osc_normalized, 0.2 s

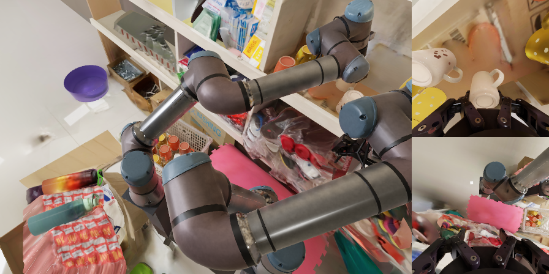R 253 -344 1077, 0 0 -100, -1 100 0, 88. L 708 -272 1040, 30 -30 -91, 71 70 0, 68. Camera -248 -144 1723, 49 28 -82, 49 -87 0

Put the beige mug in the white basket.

[0.000, 0.000, 0.000, 0.000, 0.000, 0.000, -1.00, -0.039, 0.009, 0.106, -0.124, -0.056, -0.085, 0.37]
